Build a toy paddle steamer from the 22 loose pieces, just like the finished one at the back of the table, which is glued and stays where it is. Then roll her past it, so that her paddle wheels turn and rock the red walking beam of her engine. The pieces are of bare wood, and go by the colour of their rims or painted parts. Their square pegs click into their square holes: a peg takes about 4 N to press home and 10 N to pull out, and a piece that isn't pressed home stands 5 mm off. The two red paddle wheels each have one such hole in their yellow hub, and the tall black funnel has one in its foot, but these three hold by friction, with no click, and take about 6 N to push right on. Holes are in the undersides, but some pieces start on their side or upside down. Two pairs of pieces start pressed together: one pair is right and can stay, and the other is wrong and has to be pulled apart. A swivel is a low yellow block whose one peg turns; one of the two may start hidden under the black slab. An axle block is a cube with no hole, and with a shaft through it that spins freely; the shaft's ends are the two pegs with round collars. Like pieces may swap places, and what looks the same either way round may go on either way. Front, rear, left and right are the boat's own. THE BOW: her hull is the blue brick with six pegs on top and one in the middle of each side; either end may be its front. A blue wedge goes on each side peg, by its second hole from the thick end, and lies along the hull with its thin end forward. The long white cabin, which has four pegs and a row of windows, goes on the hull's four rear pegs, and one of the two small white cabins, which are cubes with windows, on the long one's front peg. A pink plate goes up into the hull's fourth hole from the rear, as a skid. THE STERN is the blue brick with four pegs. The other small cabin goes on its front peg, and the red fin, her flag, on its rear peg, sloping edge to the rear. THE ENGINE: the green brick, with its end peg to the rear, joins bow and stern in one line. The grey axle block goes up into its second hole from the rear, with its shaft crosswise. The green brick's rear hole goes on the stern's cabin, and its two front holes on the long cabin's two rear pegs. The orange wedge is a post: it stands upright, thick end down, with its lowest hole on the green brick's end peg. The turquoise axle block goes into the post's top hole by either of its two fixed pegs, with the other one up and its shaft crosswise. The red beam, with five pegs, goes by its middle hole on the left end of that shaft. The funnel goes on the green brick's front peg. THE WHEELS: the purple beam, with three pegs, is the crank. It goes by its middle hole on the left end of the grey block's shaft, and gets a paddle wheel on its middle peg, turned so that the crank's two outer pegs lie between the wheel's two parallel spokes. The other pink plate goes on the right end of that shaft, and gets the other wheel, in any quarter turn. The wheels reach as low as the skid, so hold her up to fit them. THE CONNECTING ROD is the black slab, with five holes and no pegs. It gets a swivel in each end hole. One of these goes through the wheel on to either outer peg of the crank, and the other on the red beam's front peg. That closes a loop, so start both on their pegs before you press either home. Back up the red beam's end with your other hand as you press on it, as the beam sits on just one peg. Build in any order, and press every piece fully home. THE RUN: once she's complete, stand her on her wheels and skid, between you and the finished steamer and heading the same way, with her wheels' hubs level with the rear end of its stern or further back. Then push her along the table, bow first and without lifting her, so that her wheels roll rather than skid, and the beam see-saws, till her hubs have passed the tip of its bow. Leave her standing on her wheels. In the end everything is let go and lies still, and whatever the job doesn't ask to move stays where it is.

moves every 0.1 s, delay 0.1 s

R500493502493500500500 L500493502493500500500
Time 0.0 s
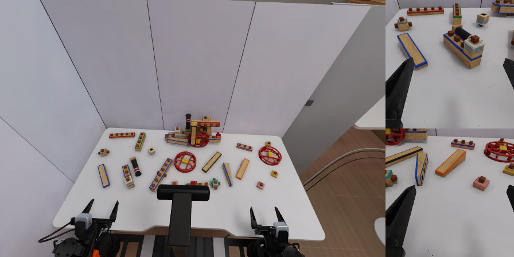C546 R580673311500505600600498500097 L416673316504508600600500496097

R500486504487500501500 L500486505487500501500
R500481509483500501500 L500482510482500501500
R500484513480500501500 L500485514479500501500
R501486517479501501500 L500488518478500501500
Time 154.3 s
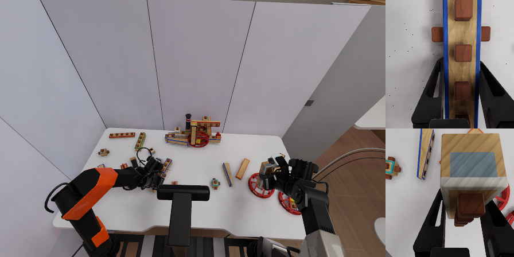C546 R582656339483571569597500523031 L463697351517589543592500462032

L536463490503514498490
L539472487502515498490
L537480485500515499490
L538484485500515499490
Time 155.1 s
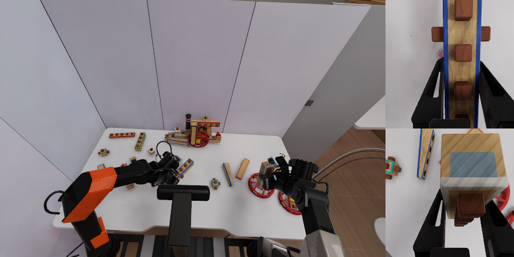C546 R582656339484571569597500523031 L487681343532588535575499434032

L536496485500514500490
L537500484500514499490
L538503483500515500490
L535504484500514500490
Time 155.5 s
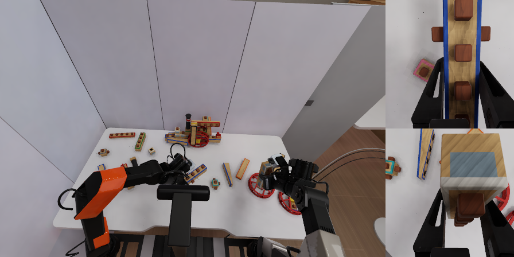C546 R582656339484571569597500523031 L500680338538588529561499421032

L536507484500514499490
L537511484500514500490
L537510484500514499490
L536513484500514499490
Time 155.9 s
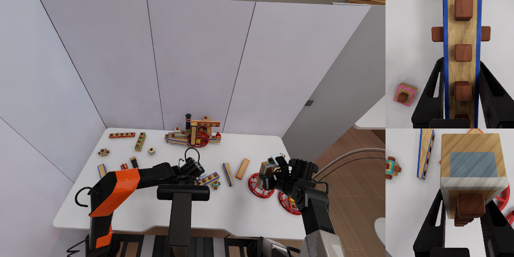C546 R582656339484571569597500523031 L514683333543588521544499410032

L536517484500514499490
L534516485500512499490
L528519487500510500490
L523519489501509500490
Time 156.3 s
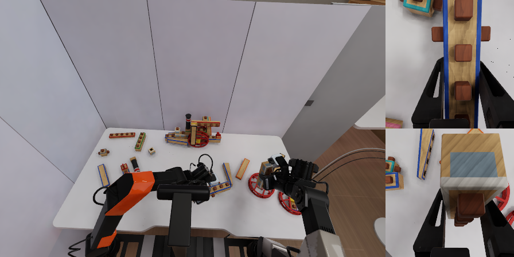C546 R582656339484571569597500523031 L524689328546588514530499405032

L519517490501507499490
L514511492500505499490
L509509493500503499490
L506508495
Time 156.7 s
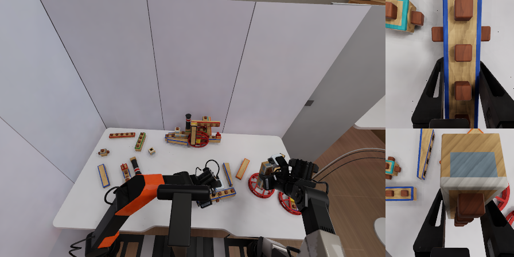C546 R582656339484571569597500523031 L528695327547588512525500403032

L505508495500502499490
L504507495
L505506496
L505504496
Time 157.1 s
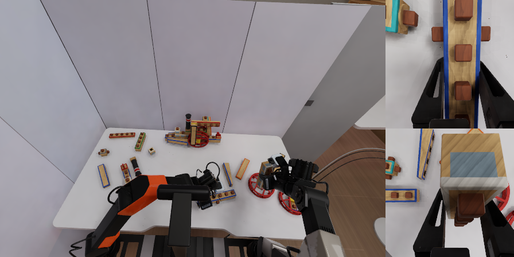C546 R582656339484571569597500523031 L529699326546588511524499403032

L504504496
L503505496
L503502496
L502500495
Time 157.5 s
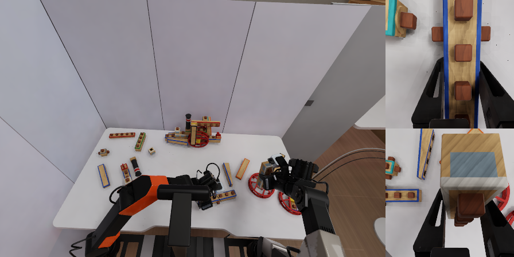C546 R582656339483571569597500523031 L530701327548587511524500403032

L502499495
L502499495
L502499495
L502499495
L502499496
L501499498
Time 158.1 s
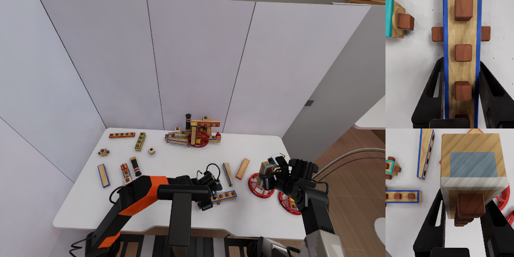C546 R582656339483571569597500523031 L530701326548587511524500403032

hold
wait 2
R495503498496503506490 L500500500500501499522
R490507497493506512490 L500500500500501500522
R487509496491507514490 L499500501500500500519
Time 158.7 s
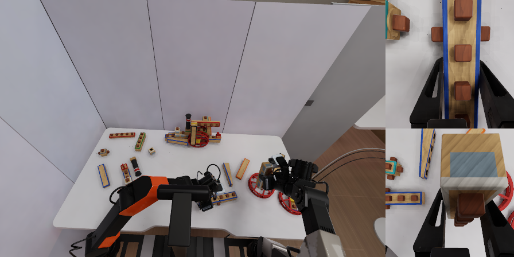C546 R580657338481572566598509518031 L531701325548587510522499402050

R487509496490507514490
R487510495489506514490 L494490500
R487509496489507514490 L489480498
R488508496489507512490 L483469496500498499500
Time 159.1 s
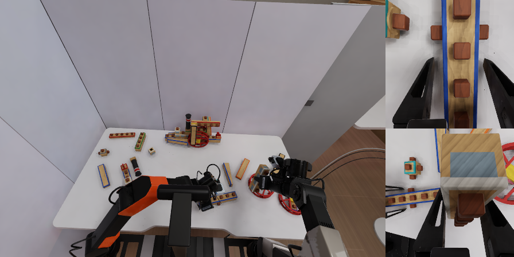C546 R576660336474576560596528506031 L530699325548587510522499402053

R489507497490505510490 L481463496501495498500
R491506498492504508490 L482466496501495498500
R492506498492505508490 L478469497500494497500
R491506497492505508490 L472472497500492497500
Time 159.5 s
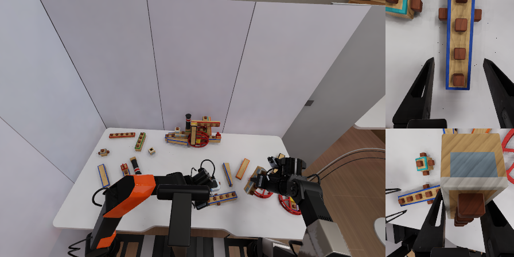C546 R572662335469579552591541493031 L523689324548587513527499404053

R491506497491505508490 L468472498500491498500
R491506497491505507490 L467471500501491496500
R491507497491505507490 L465473502501490496500
R491506497491505507490 L463475503501489496500
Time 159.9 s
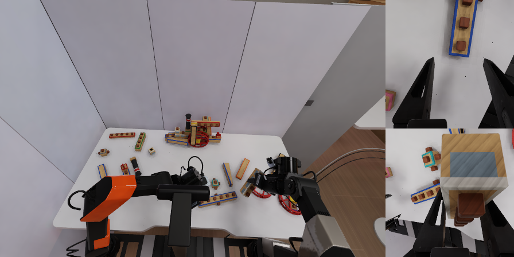C546 R569665333464581546585549481031 L512681322548586517538498407053

R490507497490506507490 L463476503501489496500
R490507497490506507490 L461479503501488496500
R491507497490505506490 L461480503502488496500
R491507496489506506490 L460483505502487496500
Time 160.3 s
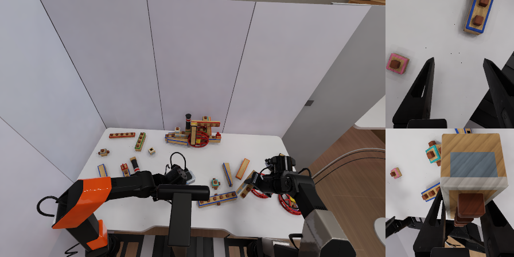C546 R566667332460583539578553467031 L498674324548584525551497414053

R490508496488507507490 L460486506502485496500
R491506497490505506490 L465490506502487496500
R490507496489506505490 L466494507503487496500
R488508496486508506490 L464498511504483496500
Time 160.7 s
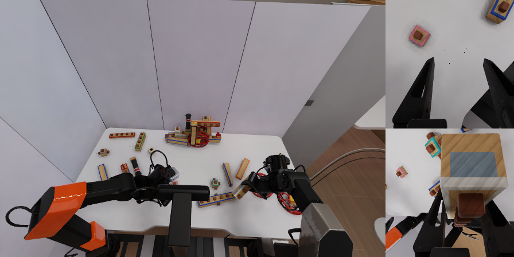C546 R562669330456585531569553452031 L485671326545582535565496425053

R491506497491505504490 L474498508503488497500
R492506498491505503490 L474499509504489497500
R490507496488507504490 L469501514505486497500
R492507497490505503490 L472503512503487498500
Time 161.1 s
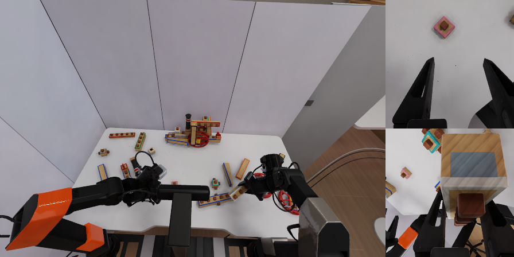C546 R559671329454586523560549437031 L474671329541579546578497437053

R493506497491505503490 L471498512503489498500
R492506497489506503490 L468495513503490498500
R490507496489506503490 L462495514504488498500
R490507496489506502490 L462492513504490498500
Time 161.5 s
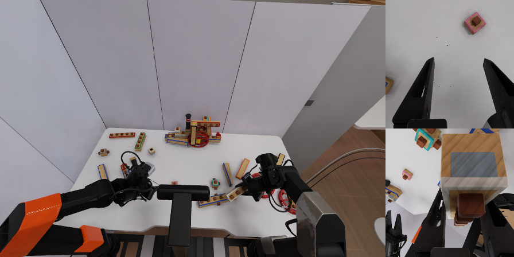C546 R556674328452586516552542426031 L462672334534577555586498449053

R491506496489506502490 L461489511503492499500
R491507497488506502490 L460487511503491499500
R491507497488506502490 L459487509503492499500
R491507497488506501490 L460486508502493499500
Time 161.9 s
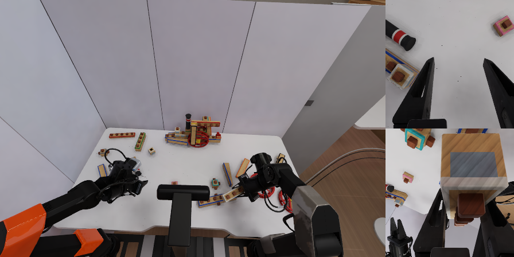C546 R553676326451587508543532416031 L449669338529575560590499457053

R491506496489507501490 L459485508502492499500
R491507496489507501490 L459485508503492499500
R491507496489506500490 L458486507502492500500
R491508496488506500490 L457486507502492500500
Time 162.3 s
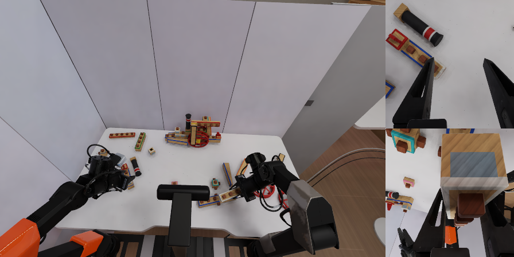C546 R549678325450587500533519408031 L435664341527573563592499462053

R492508497490505500490 L460487506502493500500
R493508498492504500490 L465491505501493500500
R494507498493503500490 L471494504500494500500
R495506498494503500490 L477496503500495500500
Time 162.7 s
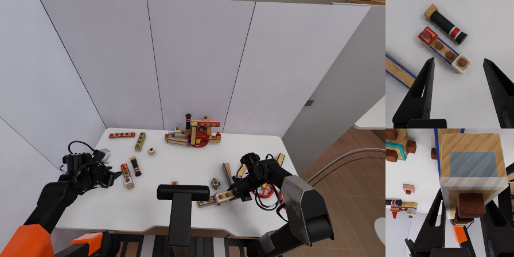C546 R546681324450586492526506404031 L421659343523571567594500467053

R496505499496502500490 L481497503500496500500
R497504499497501500490 L485498502500497500500
R498502499 L490499501
R498504499498501500490 L495500501
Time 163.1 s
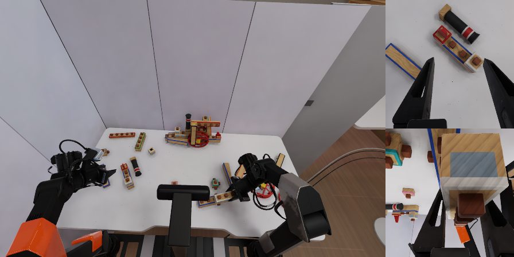C546 R546682324450586490524502403031 L416658343521571568595501470053

R498507499
R498508500
R498508499498500500490
R498508499
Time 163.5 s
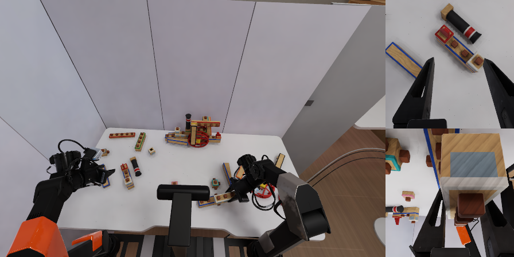C546 R545685323450586489523501403031 L415658344520571568596501471053

R499506500
R499503500
hold
hold
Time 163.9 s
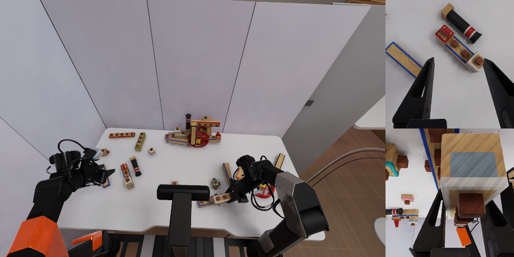C546 R545686323451586488523500403031 L415658344520571568596500471053

hold
R498500504
R497499508
R497499507500499500490
R497500507
R497500506500499499490
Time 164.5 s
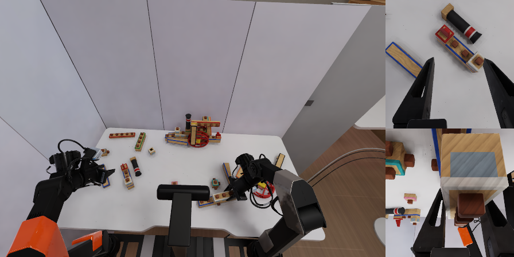C546 R544686326450586489523500403031 L415658344520571568596500471053

R497500507
R499503505
R501506503499502500490
R502506502
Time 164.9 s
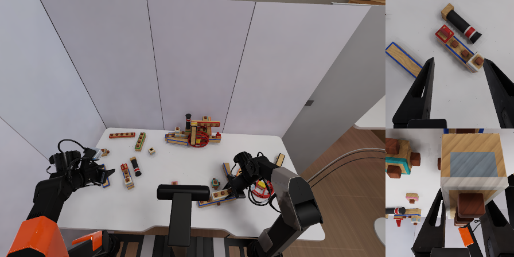C546 R543686328450586488524501403031 L415658344520571568596500471053

R502504501
R501502501
hold
hold
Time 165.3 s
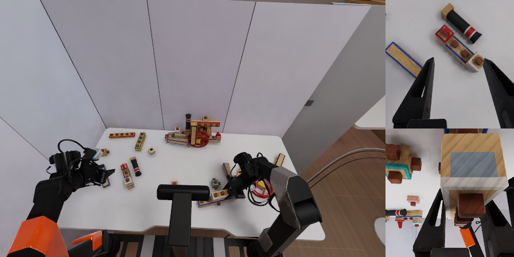C546 R543688328450586488523500403031 L415658344520571568596500471053

hold
R501501501
R502503501499501500490
R501502501
hold
R500501500
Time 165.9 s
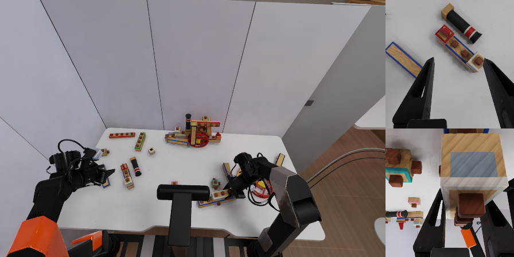C546 R544688328451586488522499402031 L415658344520571568596500471053

R500502500
R500503500
R500504500
R500505500
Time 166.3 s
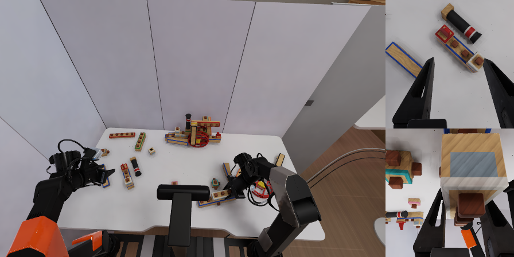C546 R544689328450586488522499402031 L415658344520571568596500471053

R500505500
R500503500
hold
hold
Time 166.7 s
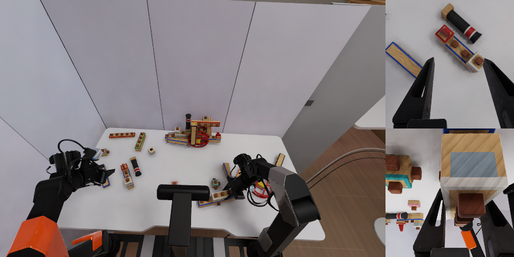C546 R544691328450586488522499402031 L415658344520571568596500471053

hold
R501503499
R502506499499500499490
R503508498499500497490
R504510497498500497490
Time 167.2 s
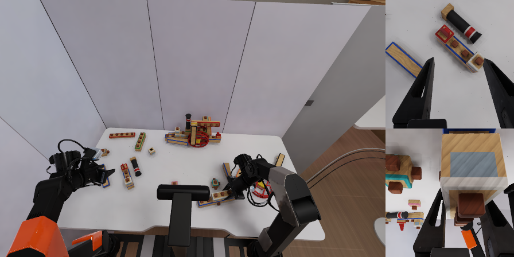C546 R544691328450586488522499402031 L415658344520571568596500471053

R505513497498500496490
R506515497497500495490
R507517496497500494490
R509518496496500493490
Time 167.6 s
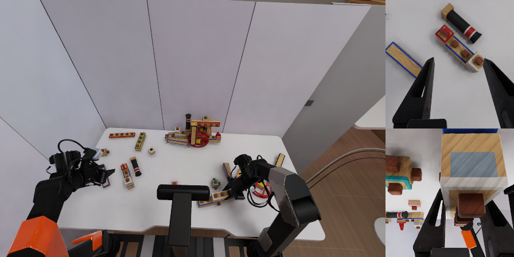C546 R544692328449585489522500402031 L415658344520571568596500471053

R508517496496500493490
R508515496496500494490
R508515496496500494490
R508515496496500493490
R507515495496500493490
R508515496496500494490
R506510497497500495490
R503505498498500497490
R501501499498500498490
R499496501499500500490
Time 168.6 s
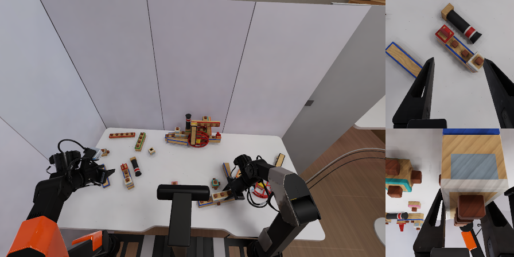C546 R544692328450586488522500402031 L415658344520571568596500471053

R500497501
hold
hold
hold
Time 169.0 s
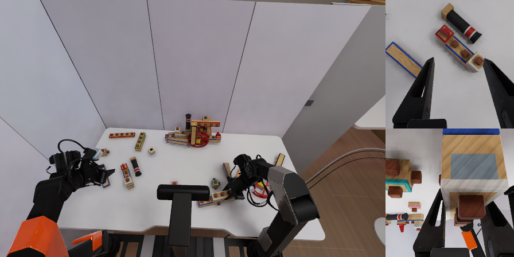C546 R544692328450586488522498402031 L415658344520571568596500471053

hold
L507507511498504500507
R500500500 L513513523496508501507
R500501500 L513514523496508501500
R500501500500500500523 L514517525495509501500
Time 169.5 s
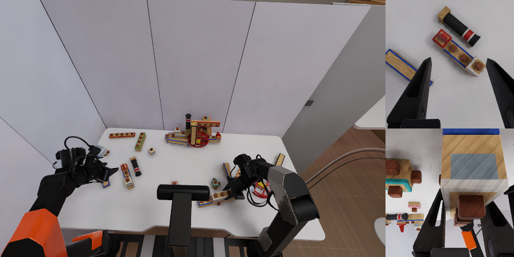C546 R544692328450586488522498402031 L418660348523573565594501465059

R500501500500500500523 L516518528495510502500
R500501500500500500520 L518520533494511502500
L513517522495507501500
L513517523496507501500
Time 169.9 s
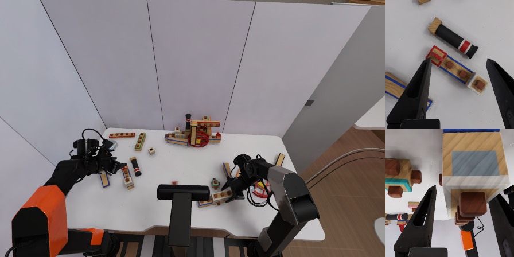C546 R544692328450586488522498402053 L423665358529576558589501455059

L515517526496509502500
L518520532495511502500
L513518522495508501500
R504493501 L513519522495508502500
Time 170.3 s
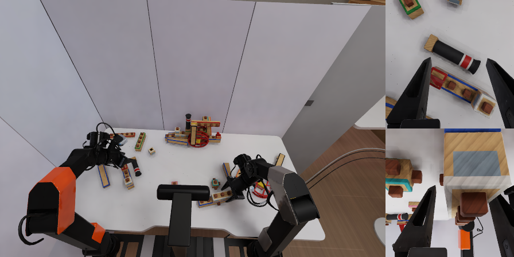C546 R544692328450586488522499402053 L428670367533579552584501445059

R507487502 L515518526496510502500
R509483504 L519520532495511502500
R506488503 L514520521494507501500
R505481502 L514521521495508502500
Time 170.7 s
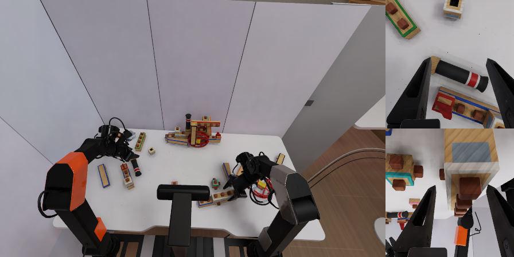C546 R546688329450586487522498402053 L433675376536582545577501436059

R505475501 L515519522495509502500
R505472503 L516517525496509502500
R504477502 L513519520495508501500
R503487501 L511519515496506501500
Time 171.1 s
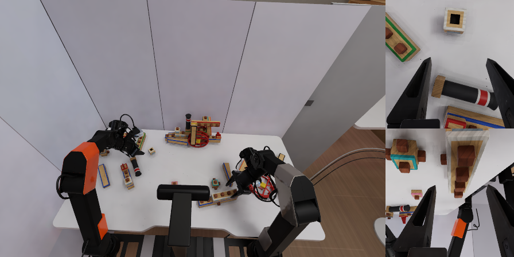C546 R548679330450586487522498402053 L438680385539585536568500427059

R501495500 L510516512497504501500
L509514508498503501500
L508510507499503501500
L506508506
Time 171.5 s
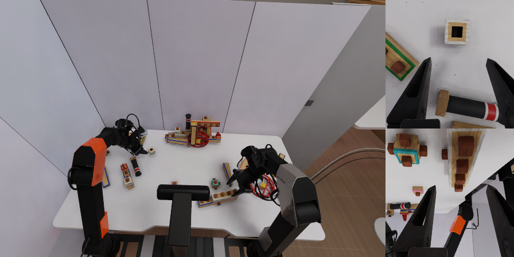C546 R548678330450586487522498402053 L440685388539586533566499425059

L506507506499502500500
L506507505499502500500
L506507505499503501500
L506506504
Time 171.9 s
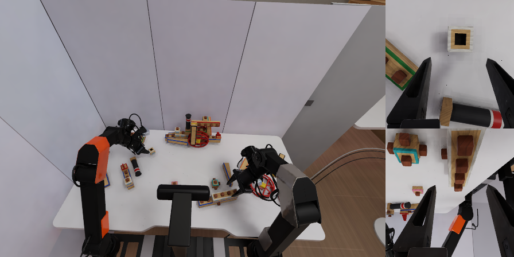C546 R548678330450586487522498402053 L441687391540586532564499423059

L504504502
L503503500
L502501499
L502500499
